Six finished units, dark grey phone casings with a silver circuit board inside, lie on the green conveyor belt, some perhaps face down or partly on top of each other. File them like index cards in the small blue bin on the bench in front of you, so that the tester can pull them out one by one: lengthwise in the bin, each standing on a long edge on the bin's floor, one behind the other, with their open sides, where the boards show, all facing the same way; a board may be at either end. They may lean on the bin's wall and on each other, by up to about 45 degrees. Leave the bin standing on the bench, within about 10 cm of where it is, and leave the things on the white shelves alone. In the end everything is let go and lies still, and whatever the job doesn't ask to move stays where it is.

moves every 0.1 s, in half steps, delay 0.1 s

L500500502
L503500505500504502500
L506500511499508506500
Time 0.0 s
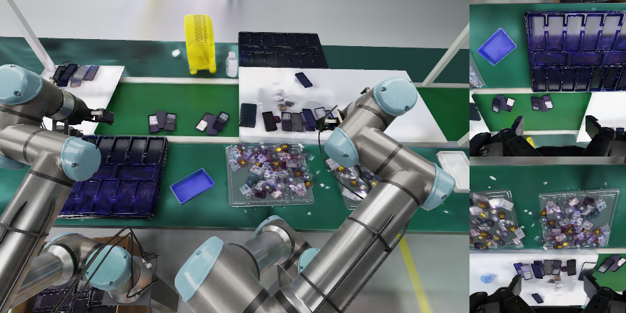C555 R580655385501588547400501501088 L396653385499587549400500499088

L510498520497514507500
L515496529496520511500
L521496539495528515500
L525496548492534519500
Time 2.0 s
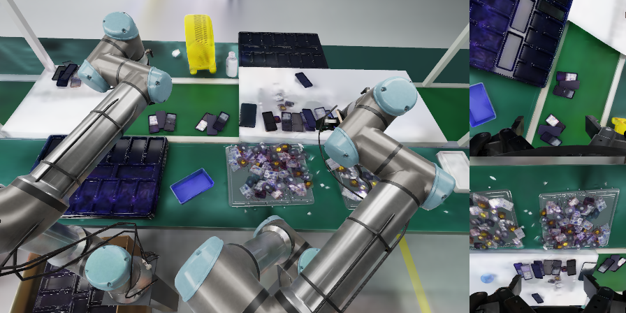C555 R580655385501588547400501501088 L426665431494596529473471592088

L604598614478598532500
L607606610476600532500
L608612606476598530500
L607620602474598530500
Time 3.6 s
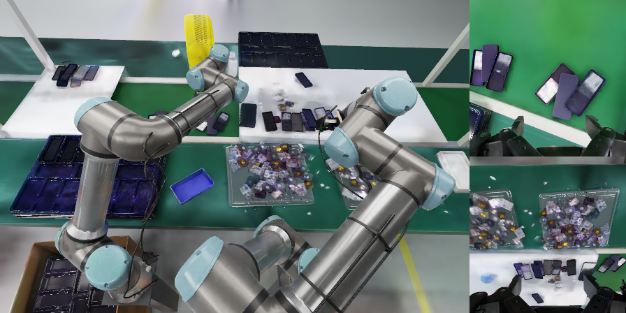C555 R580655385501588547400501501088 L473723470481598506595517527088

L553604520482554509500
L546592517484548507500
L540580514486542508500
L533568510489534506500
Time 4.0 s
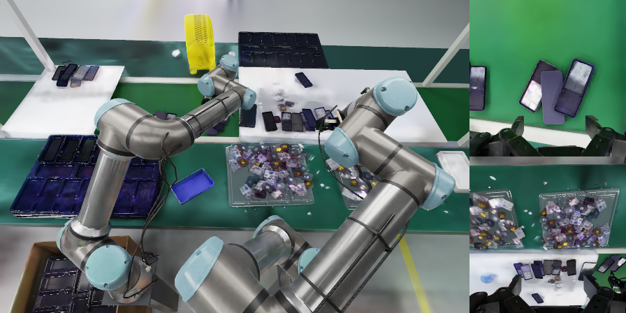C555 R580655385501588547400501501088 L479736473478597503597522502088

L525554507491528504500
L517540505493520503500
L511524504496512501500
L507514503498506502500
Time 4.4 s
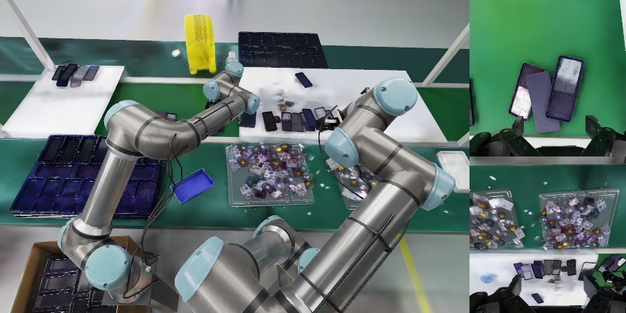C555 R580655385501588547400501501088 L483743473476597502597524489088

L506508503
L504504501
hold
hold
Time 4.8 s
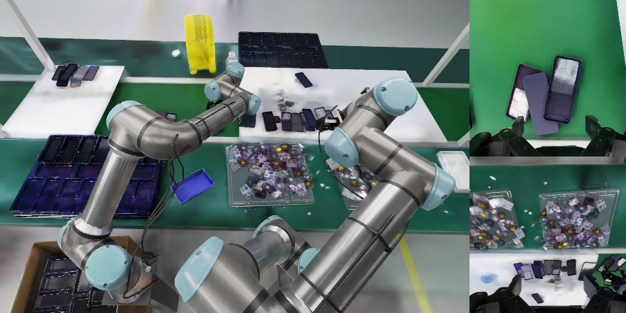C555 R580655385501588547400501501088 L483744474476597501596524488088

hold
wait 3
L498512500498508498479
L498524500498516498479
L496534499497524495479
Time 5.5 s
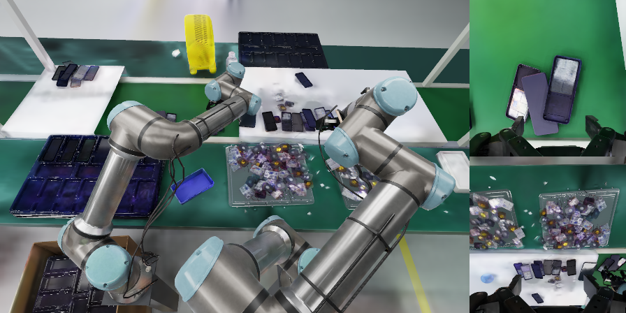C555 R580655385501588547400501501088 L483745474476597501596524487088

L496542497497528495490
L496546497497530495494
L496546497497532495500
L498544498496524497500
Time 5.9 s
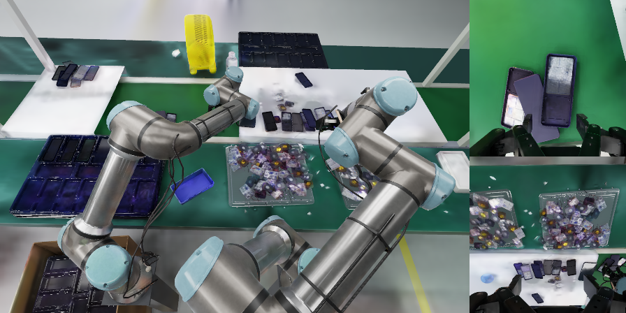C555 R580655385501588547400501501088 L483750474477597503594523476067

L500544498498516498500
L500540498498510498500
L498538498
L498530498
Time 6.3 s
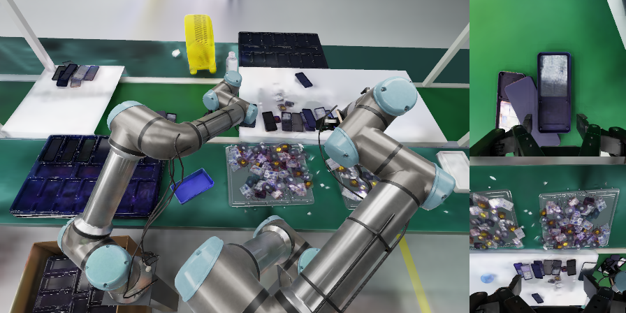C555 R580655385501588547400501501088 L483754473479598504592521468067

L496522499
L496516499
L496510499
L498508500
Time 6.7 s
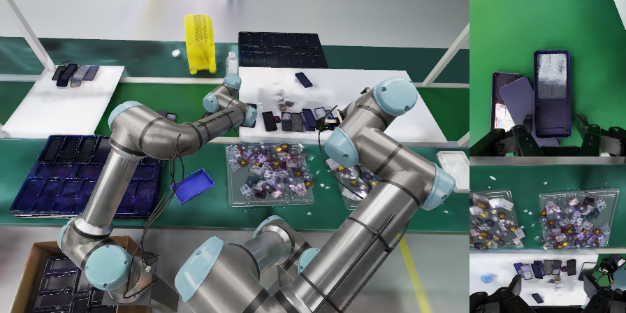C555 R580655385501588547400501501088 L483757473479598504592521467067

L498506500
L498504500500500500468
L498504500500500500468
L498502500500500500468
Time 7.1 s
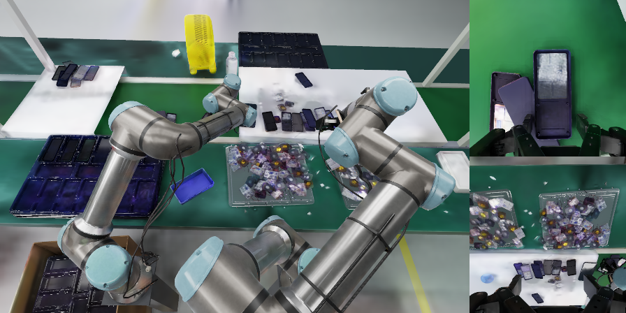C555 R580655385501588547400501501088 L483758473479598504592521467067

hold
L500500498500500500483
L500500498500500500483
L500494498500500500483
L500488498
L500472498
L500454498
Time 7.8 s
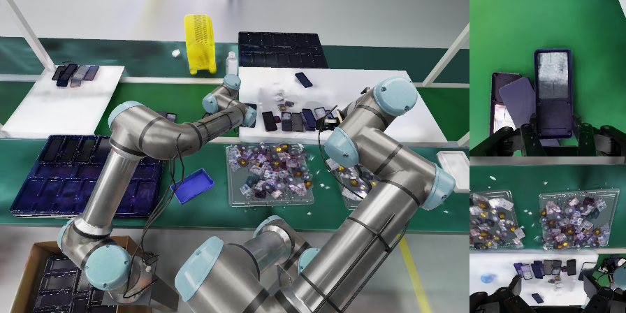C555 R580655385501588547400501501088 L483758473479598504592521467052

L500434498497484504490
L502418500495470505490
L502414500491456506490
L502412500488448508490
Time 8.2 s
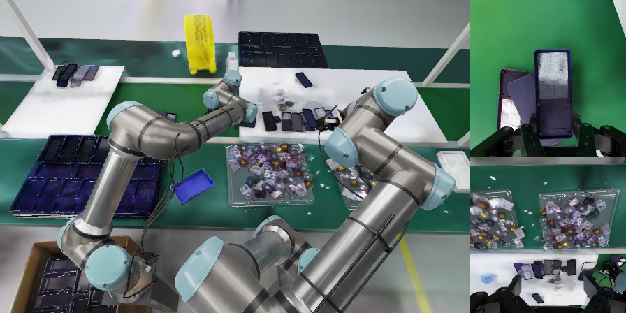C555 R580655385501588547400501501088 L483752473478597501593522472052

L500420498488444508490
L500424498488442510490
L501430496488440510490
L499436496488440510490
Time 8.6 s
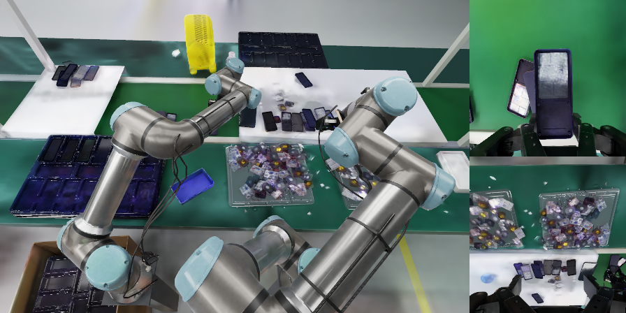C555 R580655385501588547400501501088 L483742473475597491597524492052

L498452498490454508490
L498468498493468505490
L500480498495482503490
L500490500498492502490
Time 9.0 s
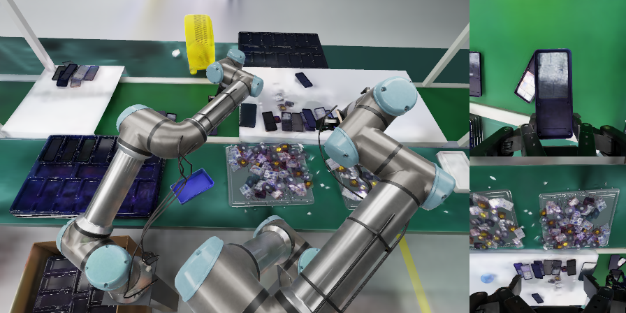C555 R580655385501588547400501501088 L483736473475595482596527511052

L500494500
L500496500
hold
hold
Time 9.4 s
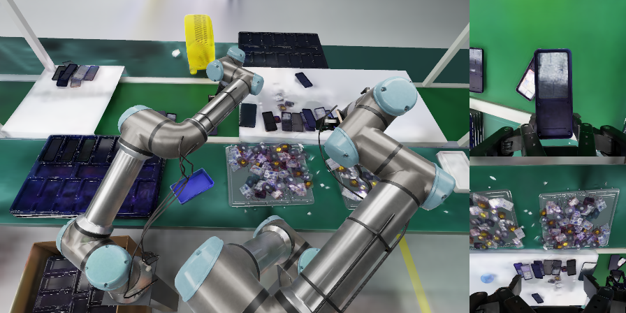C555 R580655385501588547400501501088 L483736473475595481595528513052

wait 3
R500502502
R498506510502502502500
R494514521501504504500
R489526537503506507500
R482536552504508509500
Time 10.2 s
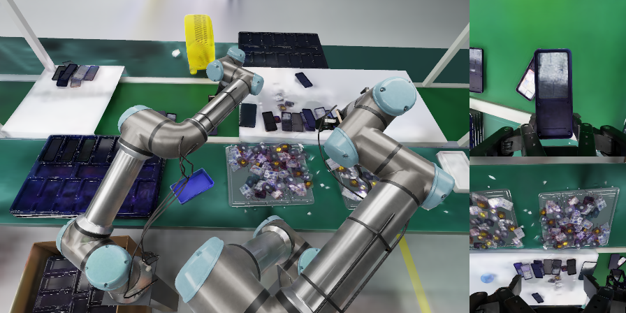C555 R580656386501588548400500502088 L483736473475595481595528513052

R473548566506510513500
R460560580505514515500
R444572589506516520500
R426584598508518522500
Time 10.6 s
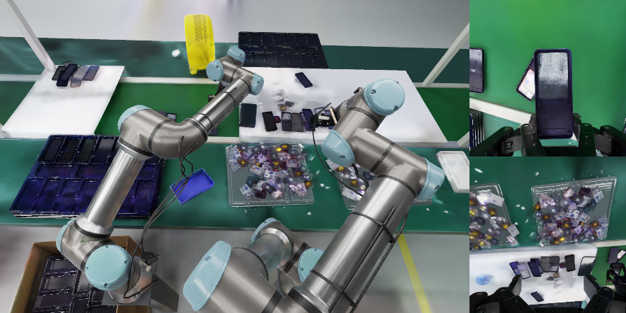C555 R577661394499587550400495506088 L483736473475595481595528513052

R407594600507518526500
R385604600509520528500
R364614594508520532500
R341620584507522536500
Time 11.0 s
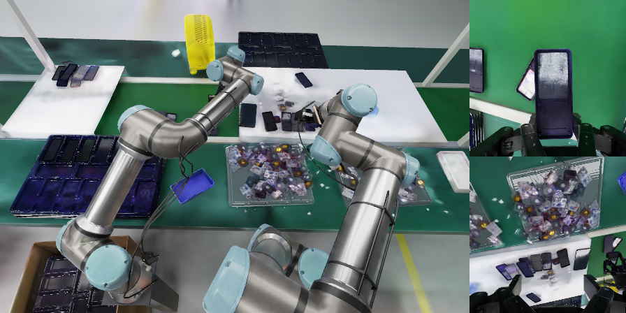C555 R567671406494585553402485513088 L483735473475595481595528513052

R322626570507522540500
R303630552504522542500
R288632531502522543500
R279632506502520545500
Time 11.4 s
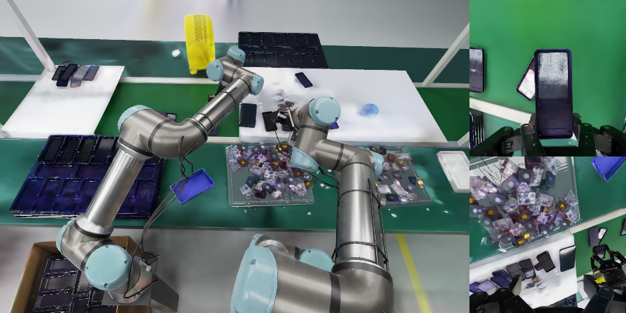C555 R546686415486581556407469521088 L483735473475595481595528513052

R274628481499520547500
R272624456497518548500
R327594457497514538500
R330588439495512538500
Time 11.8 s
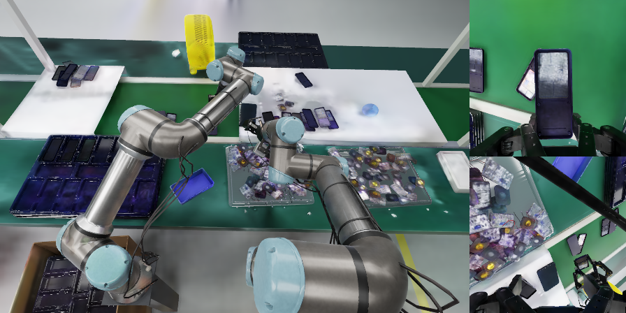C555 R519701415475578558417452528088 L483735473475595481595528513052

R335586424492512539500
R329586404492512541500
R328586386489512545500
R337580373487512544500
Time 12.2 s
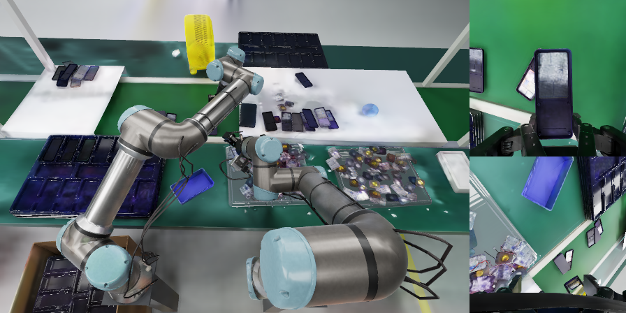C555 R499712406466574558427440534088 L483735473475595481595528513052

R351572365486510542500
R369564365485510538500
R388554371485508536500
R407546382486506530500
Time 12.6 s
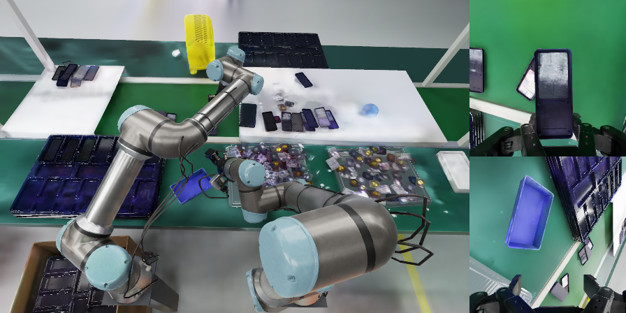C555 R480721391456570556441430540088 L483735473475595481595528513052

R426536396487504526500
R445528416490504520500
R463520438491502515500
R477512461494502509500
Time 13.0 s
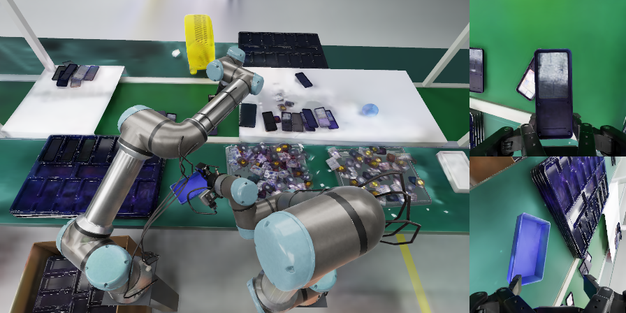C555 R470725378449568553450426545088 L483735473475595481595528513052

R488508477497502506500
R494504489
R497502493
hold
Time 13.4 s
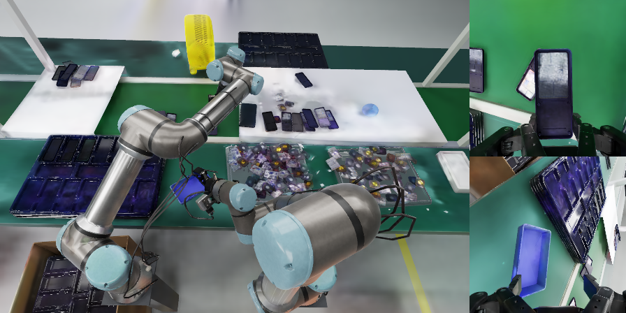C555 R468726375447567552452426547088 L483735473475595481595528513052

hold
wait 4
L500500498500498500490
L499500494500492498490
L500502488500486498490
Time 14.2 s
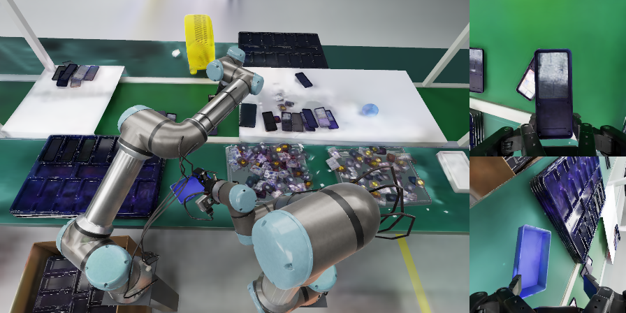C555 R468726374447567552453426547088 L483735473475595481595528513052

L498502477501476496490
L496498469501466496490
L496498456501456496490
L494498446501446496490
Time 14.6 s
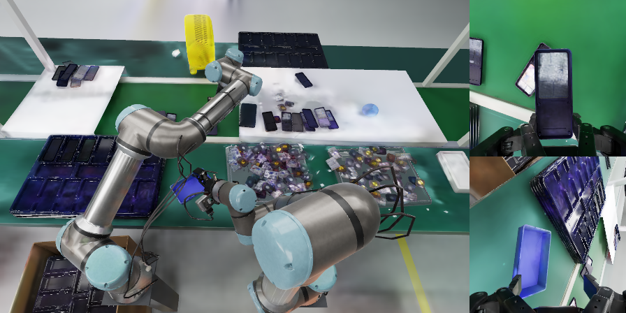C555 R468726374447567552453426547088 L483736470478595478594527521052

L492500435499436496490
L490500425497428495490
L488500414495420495490
L488500404493414497490
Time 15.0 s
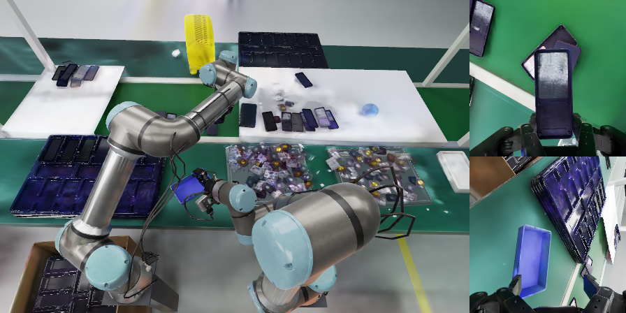C555 R468727374447567552453426547088 L482737463485595473586526544052

L486498393491408496490
L483498385488404498490
L483498377486402499490
L480498370482400501490
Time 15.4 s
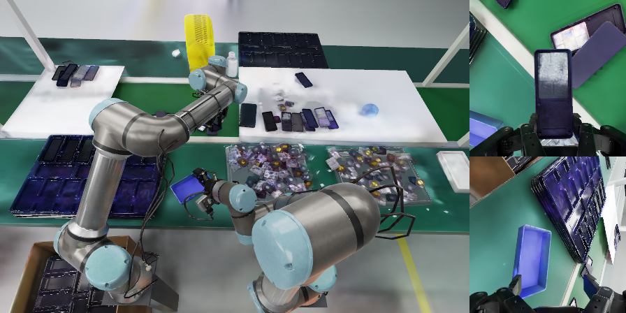C555 R468727374447567552453426547088 L480738450498594467564527572052

L479496364477400504490
L477496357475400505490
L477496355471400505490
L475494353468402506490
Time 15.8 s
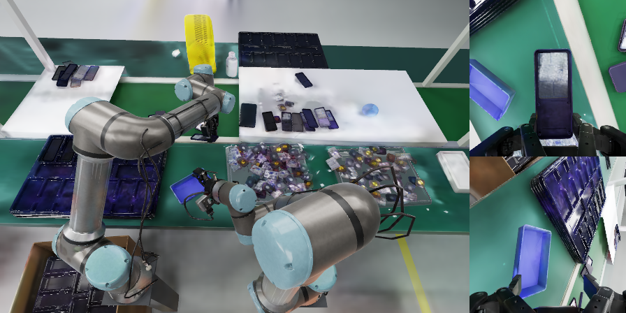C555 R468727374447567552453426547088 L478738434512591461529535589052

L476494351466406506490
L475492353464410507490
L475492357464414507490
L476492361462420507490
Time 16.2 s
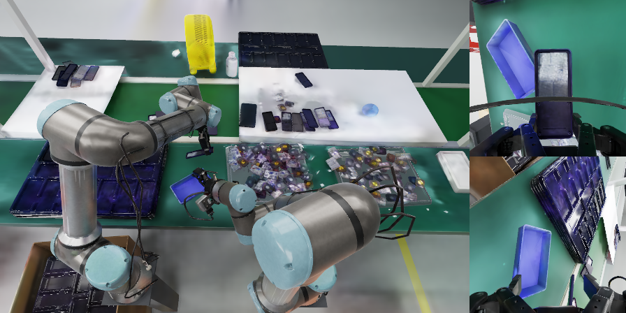C555 R468727374447567552453426547088 L475737417527586456492547588052

L476492369464426507490
L477492377464434507490
L479492388466442506490
L482494401470450507490
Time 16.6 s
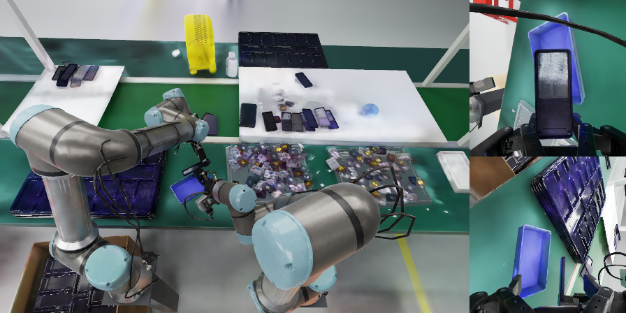C555 R468727374447567552453426547088 L472737401538580454465559573052

L486494416475458505490
L488494433479466504490
L491496451485476503490
L493496470492484500490
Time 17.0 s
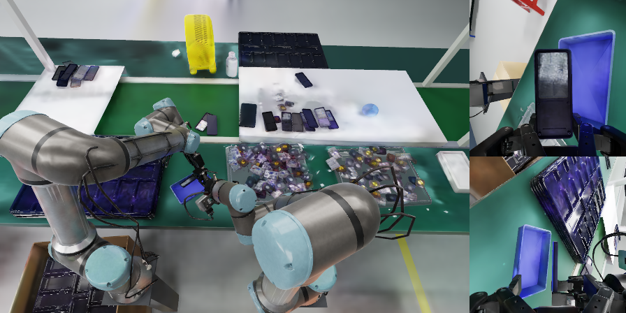C555 R468727374447567552453426547088 L470736390545576453451565558052

L497496483496490501490
L498496491
L499496496
L500498500
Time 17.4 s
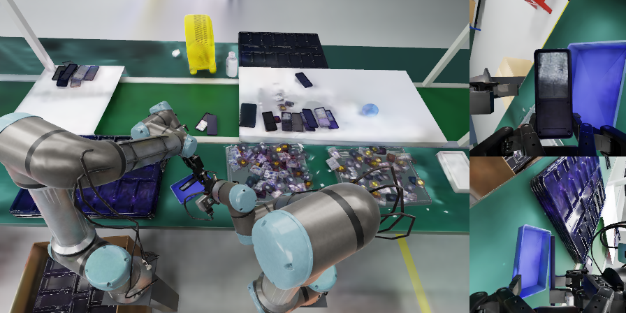C555 R468726374447567552453426547088 L470736387547574453448567553052

L500498500
hold
hold
R497504506500500500460
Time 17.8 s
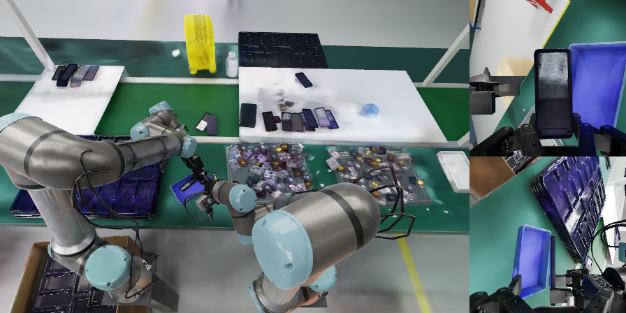C555 R468726374447567552453426547088 L470736387548575453447567553052

R492508509500500500460
R490510512500500500460
R488512512
R488512512500500500460
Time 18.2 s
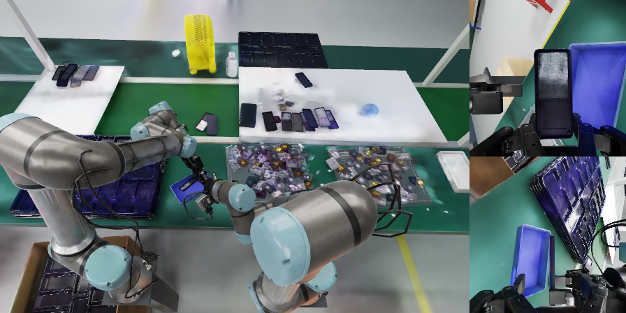C555 R468727375447567552453425547072 L470736387548575453447567553052

R488512512500500500463
R490512510500500500478
R490512510500500500479
R492510509500500500482
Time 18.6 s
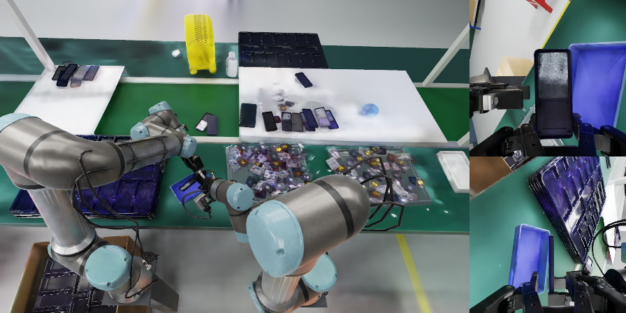C555 R466728377447566553453425547039 L470736387548575453447567553052

R493510507498500500493
R493508507
R493508505
R495508505
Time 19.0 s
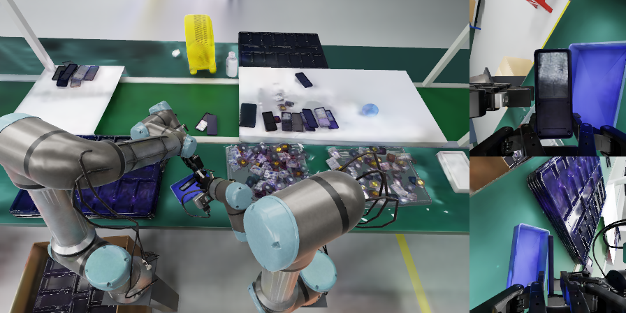C555 R465729378447567552453425547026 L470736387548575453447567553052

R495510503
R495510503
R495508503
R495508503
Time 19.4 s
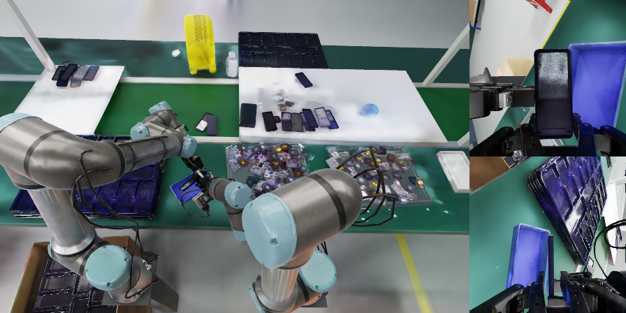C555 R465730378447567552453426547026 L470736387547575453447567553052

R495506503
R495506503
R495506503
R495508503
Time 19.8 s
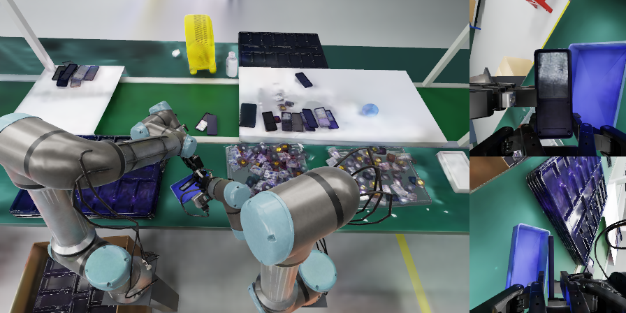C555 R464730379447567552453426547026 L470736387547575453447567553052

R497508504
R497506504
R498504502
R498504502500500500474
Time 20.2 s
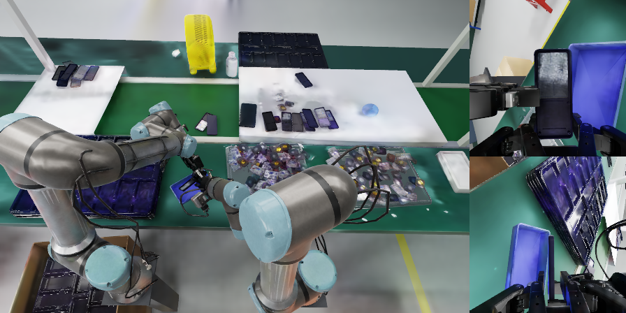C555 R464731379447567552453426547026 L470736387547575453447567553052

R500502500500500500474
R500502500500500500474
hold
R500502500500500498482
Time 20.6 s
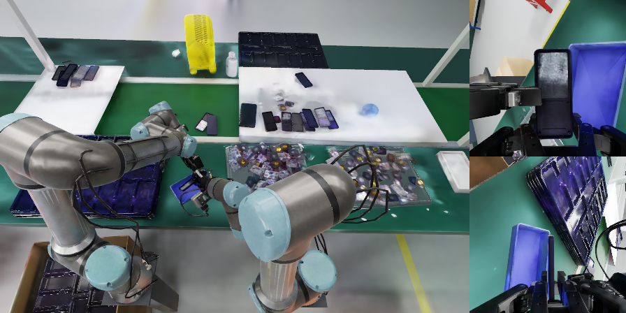C555 R464731379447567552453426547013 L470736387547575453447567553052

R500500500500500500492
R500500500500500500492 L500500500500500500515
R500500500500500500492 L500498500500500500515
L500498500500500500515
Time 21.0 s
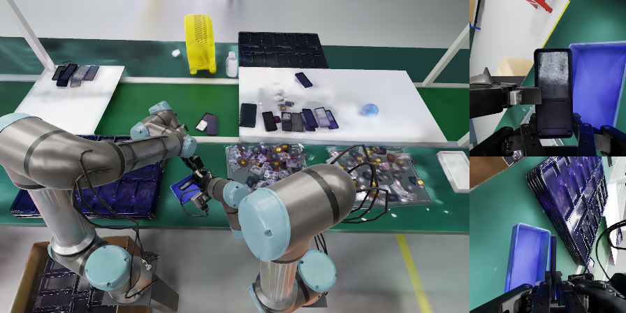C555 R464731379447567552453426547009 L470736387548575453447567553052

L500500500500500500515
L500500500500500500509
hold
hold
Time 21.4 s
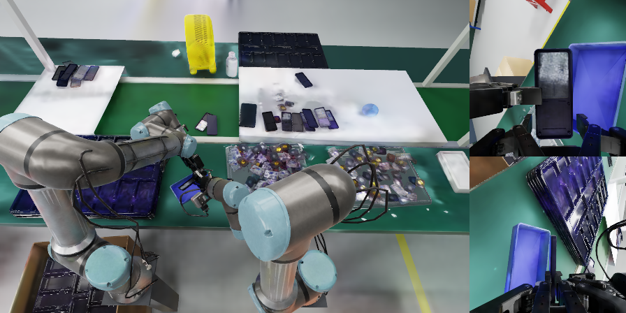C555 R464731379447567552453426547009 L470736387547575453447567553067

hold
L495490507
L488482512
L490458541
L493438566
L498416595
L502402615
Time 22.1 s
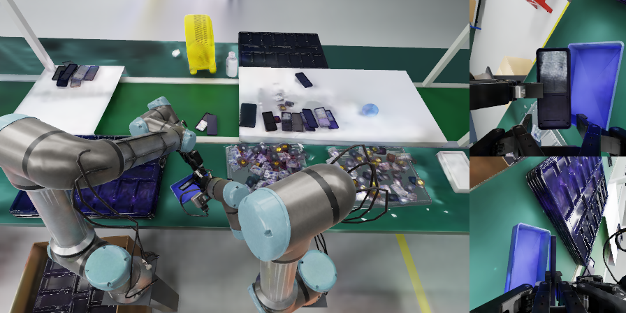C555 R464731379447567552453426547008 L469731391548575453447567553067

L504394627
L505388635
L503400621
L504412605
